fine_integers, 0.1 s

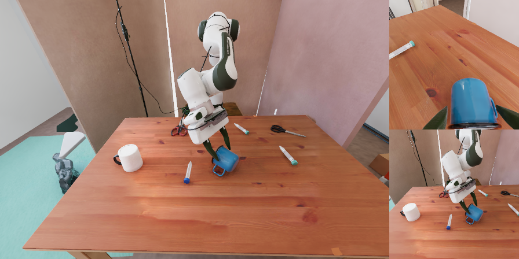R 659 -68 69, 36 39 -85, 74 -68 0, 84. Camera 1112 -184 490, -83 1 -55, 3 100 -4
65934,-6774,6880,-25834,-11317,-7428,8400

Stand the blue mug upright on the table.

67003,-5752,4803,-25850,-11319,-7493,8400
